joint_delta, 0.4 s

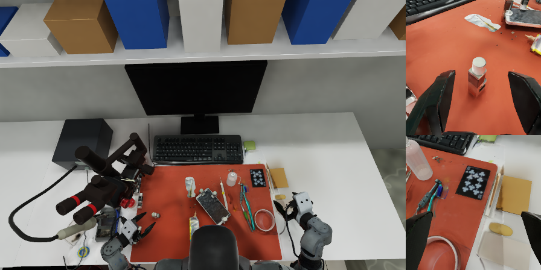R joints -9 -45 -48 -38 8 82 76, 241 -274 147, 73 34 -59, 36 -93 -8, 82. L joints 15 30 53 -12 -20 15 -88, 166 267 74, 67 -64 -37, -69 -73 1, 51. Camera 74 25 978, 47 3 -88, 2 -100 -2

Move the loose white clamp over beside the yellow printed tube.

L502502503498492498503499
